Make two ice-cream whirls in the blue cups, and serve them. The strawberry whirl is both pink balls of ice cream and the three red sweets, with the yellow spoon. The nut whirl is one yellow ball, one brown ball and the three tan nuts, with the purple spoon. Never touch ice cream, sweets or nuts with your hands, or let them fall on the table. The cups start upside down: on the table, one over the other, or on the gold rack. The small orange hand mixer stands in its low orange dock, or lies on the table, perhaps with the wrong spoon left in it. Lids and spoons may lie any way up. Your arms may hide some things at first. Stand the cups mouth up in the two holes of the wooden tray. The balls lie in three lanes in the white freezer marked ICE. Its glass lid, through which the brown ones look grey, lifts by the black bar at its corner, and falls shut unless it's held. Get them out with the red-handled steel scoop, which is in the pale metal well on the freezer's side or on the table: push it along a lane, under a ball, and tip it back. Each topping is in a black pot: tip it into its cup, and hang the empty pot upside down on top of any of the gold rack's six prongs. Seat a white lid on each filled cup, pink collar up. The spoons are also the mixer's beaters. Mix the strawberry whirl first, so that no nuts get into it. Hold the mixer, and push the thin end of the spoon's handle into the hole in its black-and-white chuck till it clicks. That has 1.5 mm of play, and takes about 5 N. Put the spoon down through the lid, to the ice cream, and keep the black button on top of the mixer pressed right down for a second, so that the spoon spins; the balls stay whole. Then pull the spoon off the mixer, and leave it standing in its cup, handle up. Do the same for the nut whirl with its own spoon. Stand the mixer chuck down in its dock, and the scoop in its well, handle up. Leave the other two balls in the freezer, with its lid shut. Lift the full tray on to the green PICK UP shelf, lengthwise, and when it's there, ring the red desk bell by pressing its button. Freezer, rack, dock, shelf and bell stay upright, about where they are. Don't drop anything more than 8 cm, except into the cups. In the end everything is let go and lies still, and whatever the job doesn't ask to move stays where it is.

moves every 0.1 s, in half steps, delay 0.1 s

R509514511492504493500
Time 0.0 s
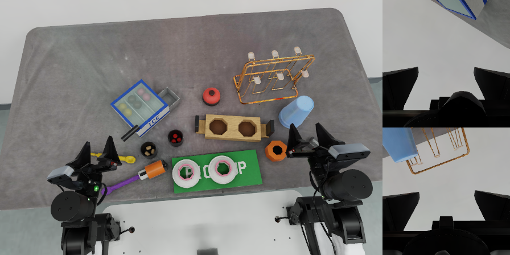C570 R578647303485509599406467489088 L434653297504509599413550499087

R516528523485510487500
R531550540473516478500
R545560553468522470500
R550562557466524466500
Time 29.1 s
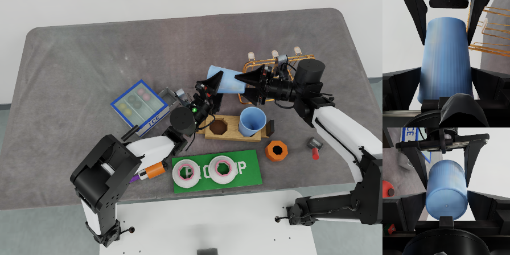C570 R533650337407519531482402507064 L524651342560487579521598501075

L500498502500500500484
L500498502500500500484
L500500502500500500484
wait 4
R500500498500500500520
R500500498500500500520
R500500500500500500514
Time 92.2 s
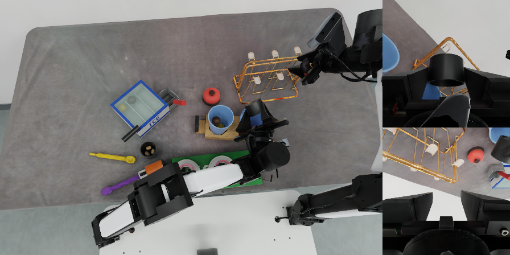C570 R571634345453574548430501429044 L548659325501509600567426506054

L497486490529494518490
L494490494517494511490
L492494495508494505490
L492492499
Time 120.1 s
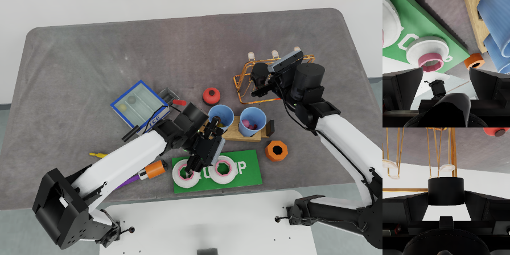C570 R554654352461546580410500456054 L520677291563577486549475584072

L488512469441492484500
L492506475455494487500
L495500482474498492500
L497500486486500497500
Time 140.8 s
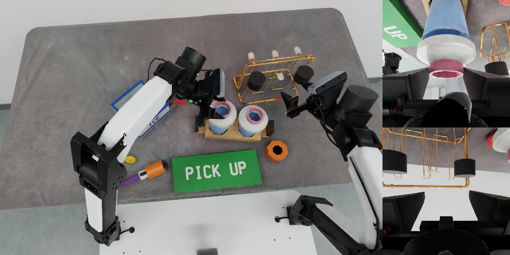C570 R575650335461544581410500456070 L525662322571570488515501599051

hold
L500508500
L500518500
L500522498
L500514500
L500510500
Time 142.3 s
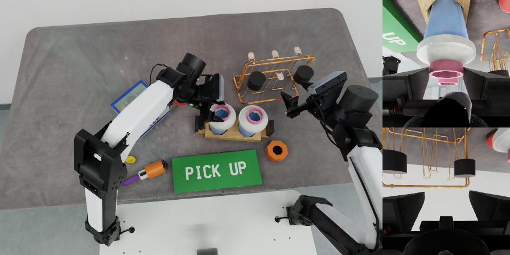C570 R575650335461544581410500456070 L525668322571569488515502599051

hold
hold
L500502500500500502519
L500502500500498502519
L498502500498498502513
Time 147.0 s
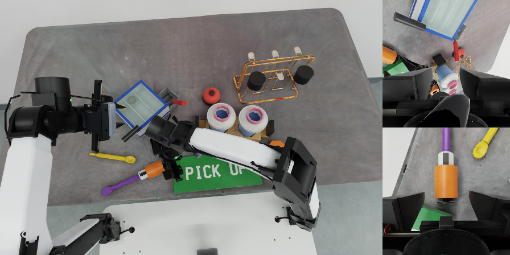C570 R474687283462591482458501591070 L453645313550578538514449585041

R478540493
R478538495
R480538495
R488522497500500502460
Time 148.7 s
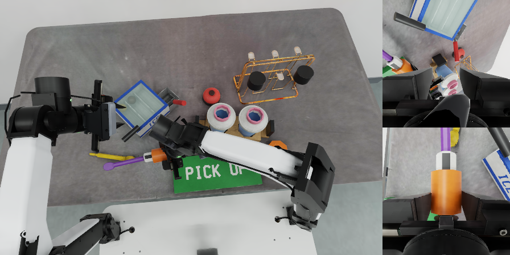C570 R479678291462592508485485598042 L453645312550578538514449585041

R543408583544550501490
R535396577548542497490
R521404551540524495490
R508416533532510494490
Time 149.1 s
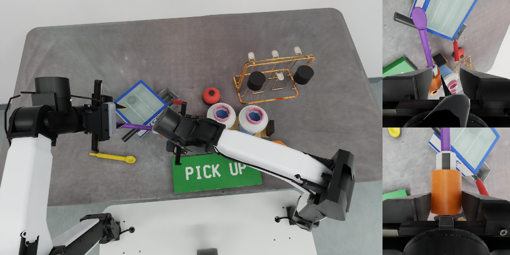C570 R486663305471585544513458590042 L453645312550578538514449585041

R503452514518502495490
R503478508510500497490
R504492504
R500490504
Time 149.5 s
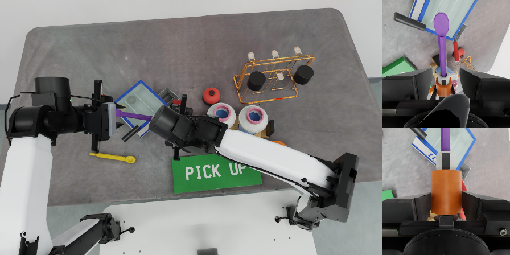C570 R487656307474581552514450585042 L453645312550578538514449585041

R500490504
R500490504
R500490504
R498492502
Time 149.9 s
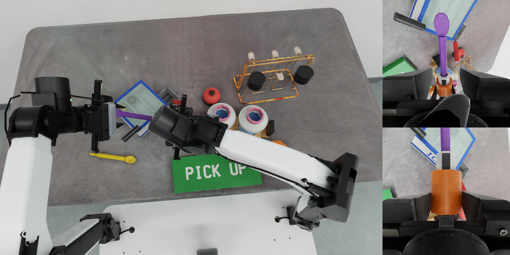C570 R487656307474581553513449585042 L453645312550578538514449585041

R498494502
R500496502
hold
hold
hold
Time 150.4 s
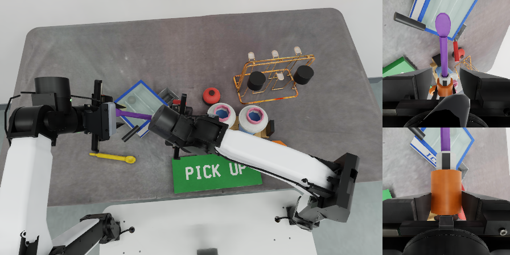C570 R487655308474580554513448584042 L453645312550578538514449585041

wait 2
L506516506500502494500
L511532513499502490500
L519538519501502490500
L522536524503502492500
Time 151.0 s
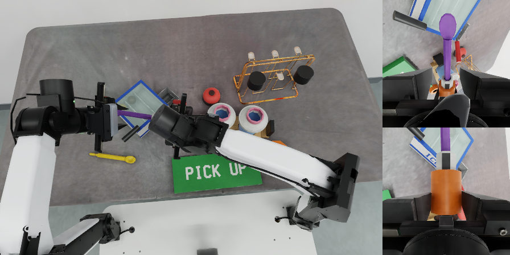C570 R487655308474580554514448584042 L454650313553576537513450585041

L526532524502500494500
L526532524
L517518517502498498460
L503506510502498502460
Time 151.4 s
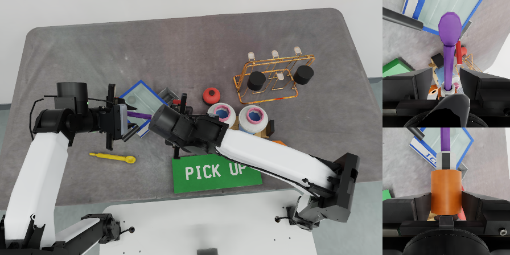C570 R487655308474580554514448584042 L459656316557574536512449585034

L498500506502498502475
L498502502500498502487
L498502502500498502487
L498500504500498502487
R516498495 L488502505
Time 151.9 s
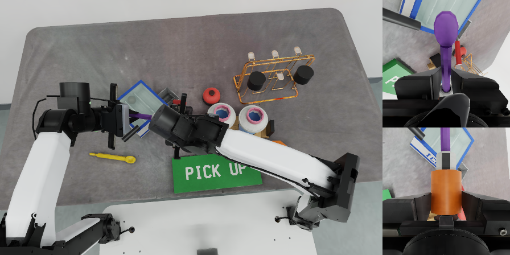C570 R487655308474580554513448584042 L460657317557574537512448585014

R533496492 L478504507
R545496489 L469504508
R551500493498502494490 L461508511499494508490
R552504496499504490490 L451514517501490516490
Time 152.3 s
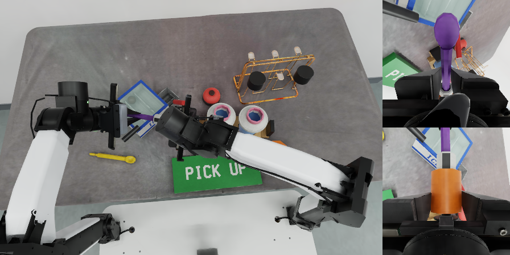C570 R489654306468578553515448584042 L462655316564569533513448584014

R550508499499506486490 L447520520503486520490
R526506496498502494490 L482506507502498506490
R517506491 L494498504
R517504493 L492498503
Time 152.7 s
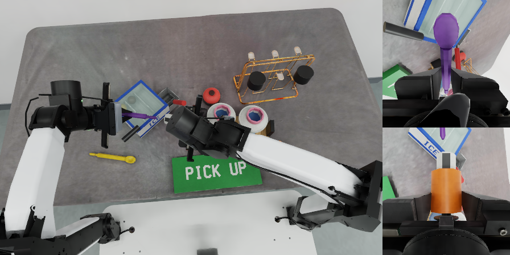C570 R496654306474580555515448584042 L454658318555575537512449585014

R517504493 L494496504
R517504493 L496496502
R513504493 L498496502
R507504492 L500496500
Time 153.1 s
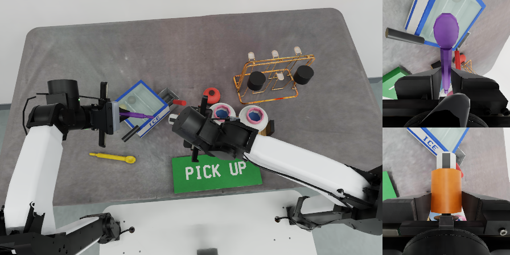C570 R499653305474580555516447584042 L452658319554575537512449585014

R502506494 L502494500
R500506494 L504494500
R500506494 L504494500
R500506494 L504496500
R500506494 L504494500
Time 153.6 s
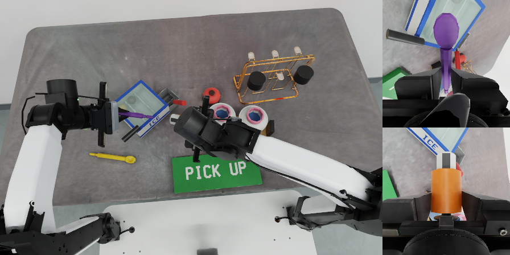C570 R500653305474580555516448584042 L452658319555575537512449585014

R500506496 L504496500
R500504498
hold
hold
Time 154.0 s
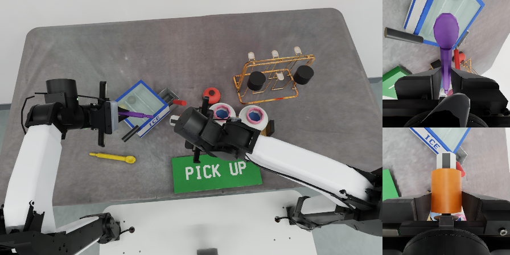C570 R500654305474580554515448584042 L452657319556574537512449585014

hold
L499514486494498502490
L496526472488494501490
L493542453480490505490
L490552445476486506490
L491550449476488506490
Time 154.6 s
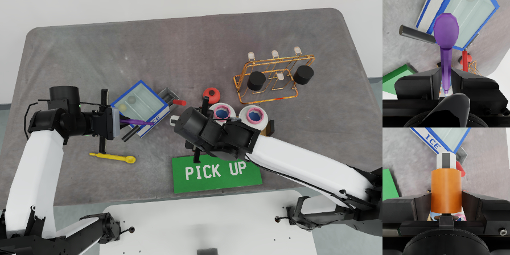C570 R500654305474580554515448584042 L452663313554577533510456589014

L491548449476488506490
L492552445476488506490
L490556439474486506490
L493536459482490505490
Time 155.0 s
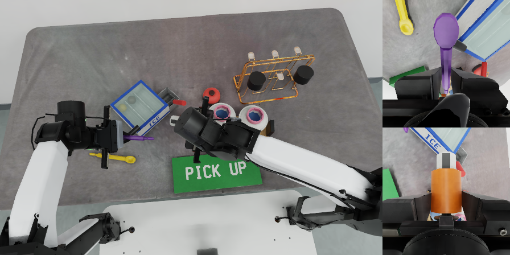C570 R500654305474580554515448584042 L451672303550583524504470595014

L493536461482490505490
L493546451480488507490
L490556439473488508490
L492534463484490505490
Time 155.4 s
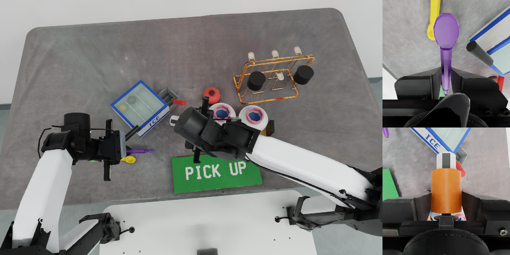C570 R500654305474580554515448584042 L450681294547587516499483599014

L493536461484490505490
L493542457482490505490
L491544455480490507490
L492528473488494505490
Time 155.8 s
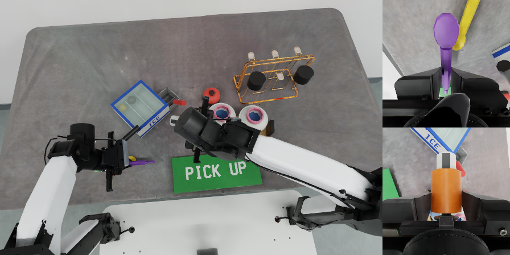C570 R500654305474580554515448584042 L449688286545589507494495600014

L493526483492496503490
L495530488494496504490
L495530488496496504490
L495522492
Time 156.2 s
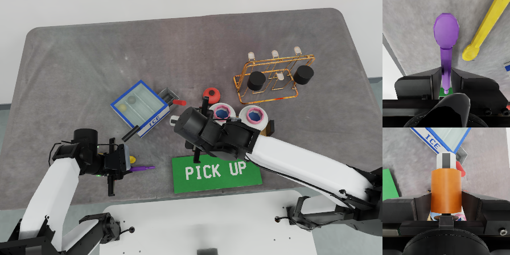C570 R500654305474580554515448584042 L449693283544590504491500600014

L496518496
L496518496
L496520496
L496520498
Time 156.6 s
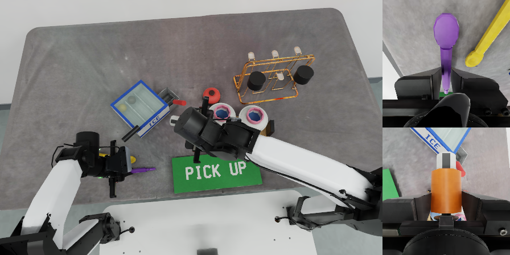C570 R500654305474580554515448584042 L448696282544590504490501600014

L496518498
L496516498
L496510496
L496506498
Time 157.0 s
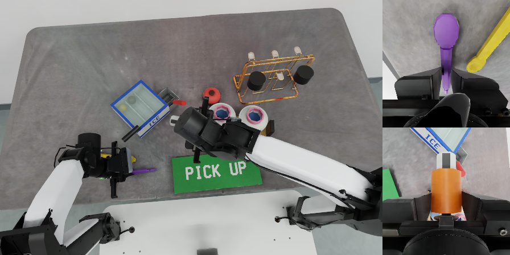C570 R500654305474580554515448584042 L448699282544590504490500600014

L496504498
L496504496
L496504496
L496502496
hold
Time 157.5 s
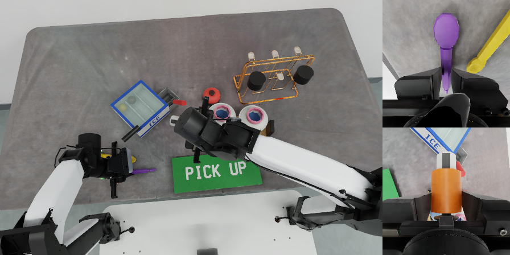C570 R500654305474580554515448584042 L448699282543590504490500600014

hold
hold
hold
L500500500498500500522
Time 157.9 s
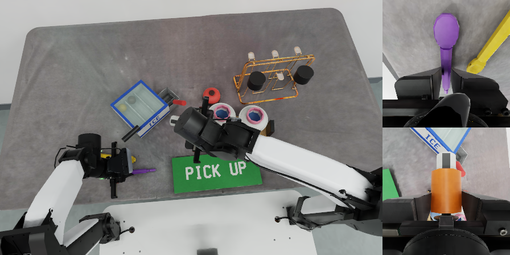C570 R500654305474580554515448584042 L448699282543590504490500600014

L500500500498500500522
L500500500498500500516
hold
hold
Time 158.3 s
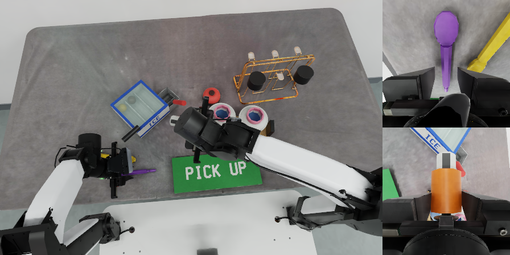C570 R500654305474580554515448584042 L448699282543590503490501600034

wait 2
L488478501
L476454500500500502500
L449446515501510514500
L428450527500520526500
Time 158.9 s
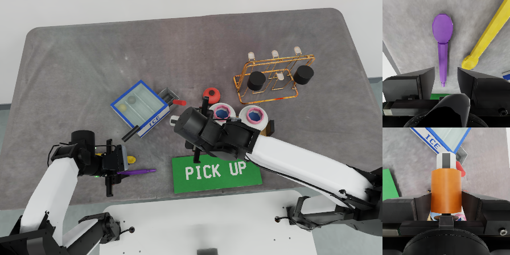C570 R500654305474580554515448584042 L444694283541591504489501599034

L411470546501528542500
L402488556499534550500
L416498551499530544500
L435498540500524534500
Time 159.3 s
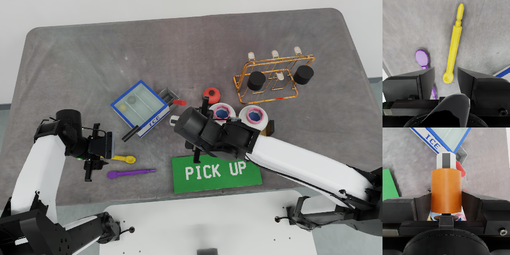C570 R500654305474580554515448584042 L428688293517599500505499600034

L465498520501514518500
L485500507501506508500
hold
hold
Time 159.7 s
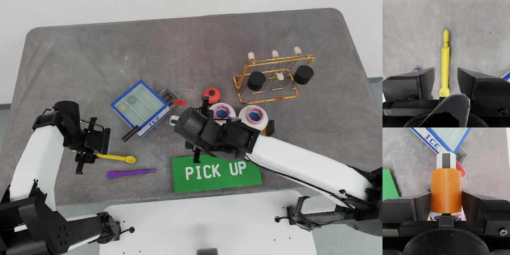C570 R500654305474580554515448584042 L422688297506600499512500599034

hold
R500494506506486498490 L502518500
R499490514514474497490 L502534500
R496482526524458494490 L502544502
R492476532531446492490 L502546502
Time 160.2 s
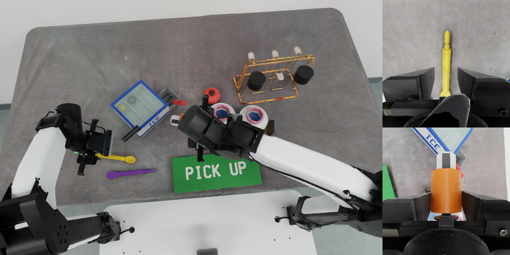C570 R501653306470578555505444583042 L422692296506600499512501599034

R490472535533438492490 L504544502
R488470535535436492490 L504544504
R486470533537434492490 L502526504
R486470531537434492490 L500510502
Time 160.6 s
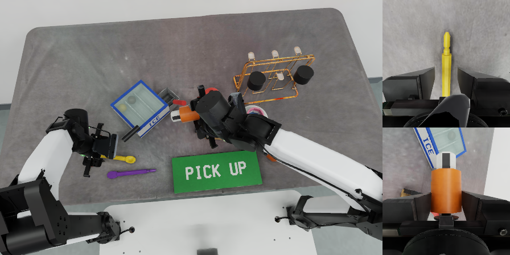C570 R501650314454570554474431567042 L423699296505600499514500599034

R486470531537434492490 L500502502500500500467
R486468531537434492490 L500502500498500500466
R486468531537434492490 L500502498498500500481
R486466531538434495490 L500502498500500500488
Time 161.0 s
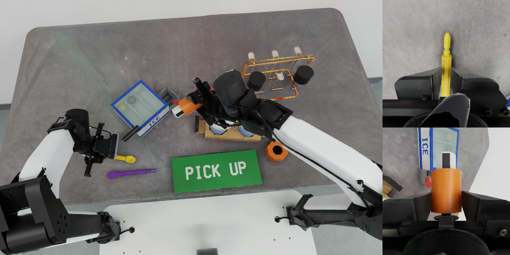C570 R501646321438564545448423537042 L423700297505600499514500599013

R486470523532444496490 L500502500500500500488
R487474515526454498490 L500502498500500500488
R490482505516472499490 L502478498
R494488500508486501490 L502452498
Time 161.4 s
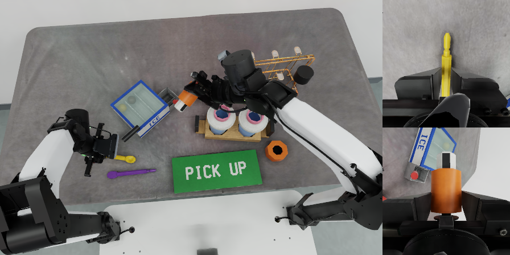C570 R500643327428560535438422507042 L423700297505600499514500599013

R494492498504494502490 L522432503503522508490
R494490500504496504490 L544428503505542518490
R494490500504498504490 L556436504505556522490
R494490500 L554442506504560524490
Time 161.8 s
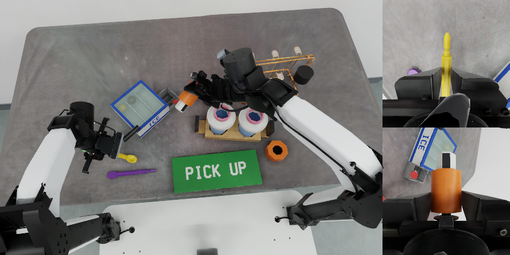C570 R500643327427560533437422504042 L428688298498600502530499595013

R494492500 L552450507506562526490
R496494498 L551454509508562527490
R498496498 L551458509508562527490
L551460511508562527490
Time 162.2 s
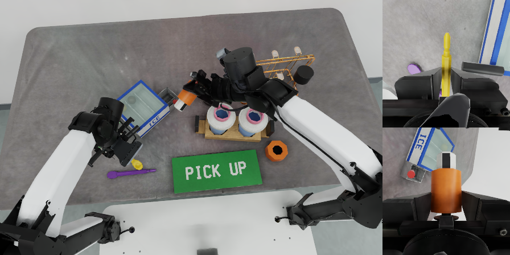C570 R499642327426559534438421502042 L440679300484598510565503576013

L555458510510562529490
L558458508510562529490
L558458506512562527490
L558458506512562527490
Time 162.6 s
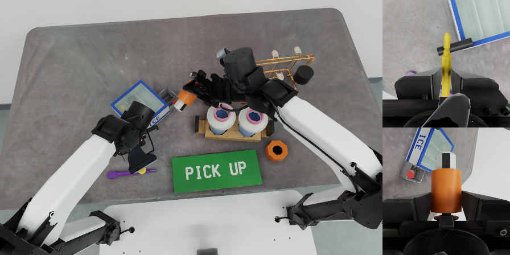C570 R499641327426558534439421502042 L453672301475594525589512544013

L558460508512562529490
L557462512510562529490
L555462512510562529490
L557460514512562529490
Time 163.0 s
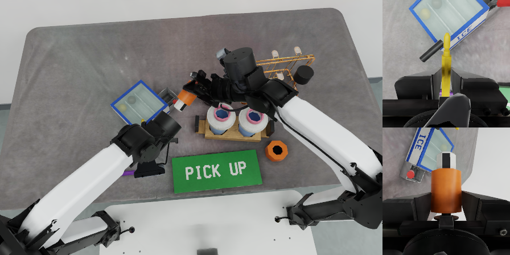C570 R499641327426558534439421502042 L465665302474587542596526507013

L557462514512562529490
L557462516512562529490
L545468513510552525490
L535472512509542521490
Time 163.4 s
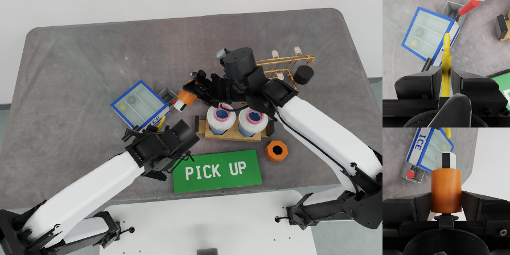C570 R499641327426558534439421502042 L476660303479580556587541473013

L519482509505522512490
L507488509506510506490
L500492506
L500492504
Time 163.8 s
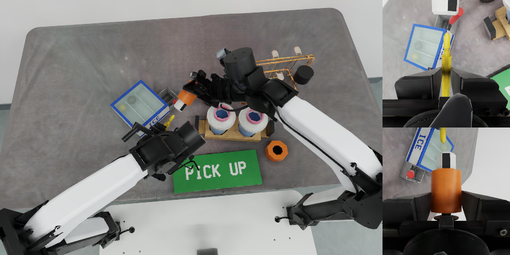C570 R499641327426558534439421502042 L479658304482578560580547463013

L498494504
L498494504
L498496504
hold
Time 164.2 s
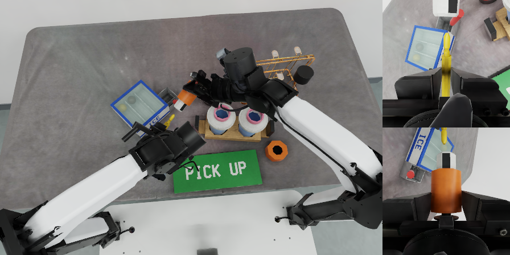C570 R499641327426558534439421502042 L479657304482577561579548463013

hold
hold
hold
L507492509
L517482519500502502490
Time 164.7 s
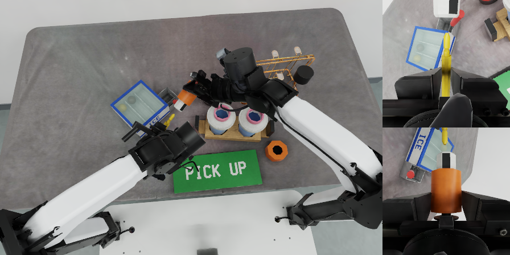C570 R499641327426558534439421502042 L479657304482577561579548463013

L520480523
L519484521
L509492513
L509492511
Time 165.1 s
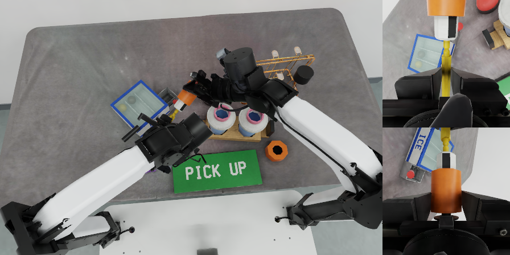C570 R499641327426558534439421502042 L483654308482577562579549462013

L511490513
L513490515
R496502496 L511492511
R496504494 L515492511
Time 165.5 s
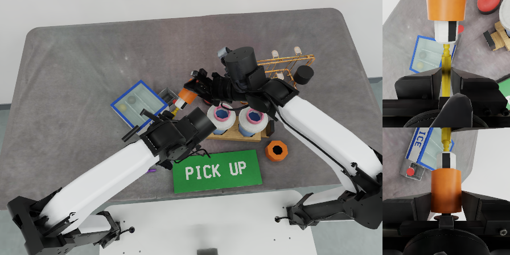C570 R500641328427558536439421502042 L484653310480577561577550461013

R496504494 L517490513
R496504494 L519488515502502494490
R496504494 L519486517502502494490
L515492513
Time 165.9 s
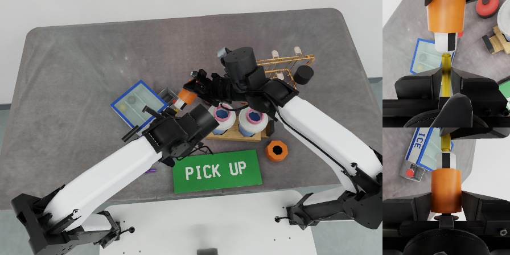C570 R499641327426558534439421502042 L486651312481577561578550461013

L509496509
L508498505
L506498504
L508496505
L508498505
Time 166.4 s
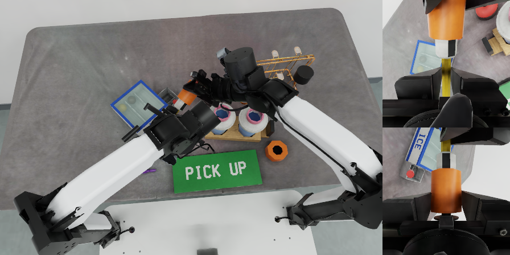C570 R499641327426558534439421502042 L487651312481577561577550461013

L506498502
L506498502
L504498502
L504498502
L502498502
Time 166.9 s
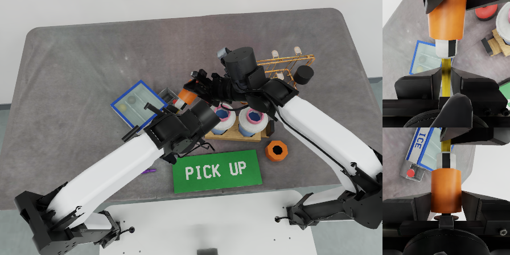C570 R500641328426558535439421502042 L487651313482577561578549461013

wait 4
L498500498
L494502494
L494502496502498500524
L496502496500498502524
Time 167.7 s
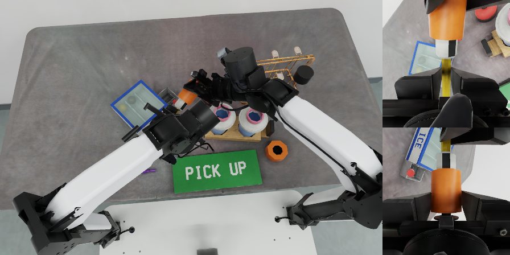C570 R500641328426558534439421502042 L487651313483577562579548461016

L494504496498500504518
R505492510 L489510491496500506500
R505492512 L487512491495500508500
R503492510 L487512489493500508500
